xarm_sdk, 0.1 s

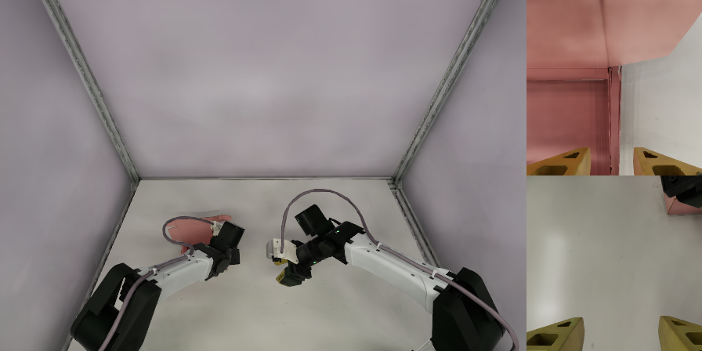R 259 -12 147, -3 66 -75, 100 2 -2, 40. L 366 159 63, 59 6 -81, 9 -100 0, 22. Camera -73 42 861, 70 -2 -71, -1 -100 1
right.set_servo_cartesian([258.7, -12.1, 146.9, -178.5, -41.1, 90.3])
right.set_gripper_position(364)
left.set_servo_cartesian([366.1, 158.7, 62.8, -179.9, -36.1, 5.3])
left.set_gripper_position(199)

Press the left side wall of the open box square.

right.set_servo_cartesian([258.8, -12.0, 147.0, -178.6, -41.1, 90.3])
right.set_gripper_position(369)
left.set_servo_cartesian([367.1, 158.9, 65.9, -179.7, -36.9, 5.7])
left.set_gripper_position(154)
